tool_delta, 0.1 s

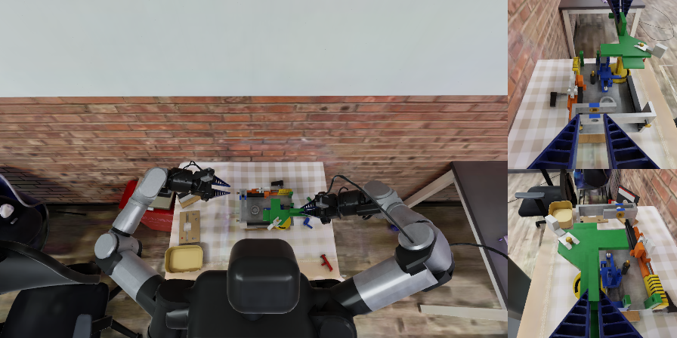R 190 989 309, -85 52 2, 1 -1 100, 10. L -102 959 388, 90 44 1, 1 0 -100, 28. Camera 1296, 0 89 45, 100 0 0

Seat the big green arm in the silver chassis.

R502514503500500500490 L500500500500500500501
